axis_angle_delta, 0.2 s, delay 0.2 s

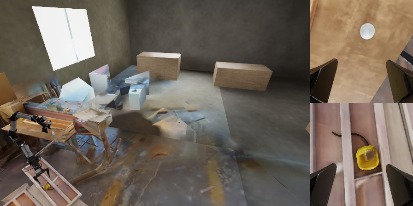R -52 -917 65, -6 -85 -53, -100 6 1, 87. L 335 -121 81, 38 -39 -84, -72 -69 0, 87. Camera -186 -2428 1556, 71 50 -50, 58 -82 0

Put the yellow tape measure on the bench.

right position: -0.8 0.2 -1.0; rotation: 0.94 -0.17 -0.28 1.3; gripper: 8.7
left position: 0.6 -1.0 0.2; rotation: -0.71 -0.70 0.00 1.9
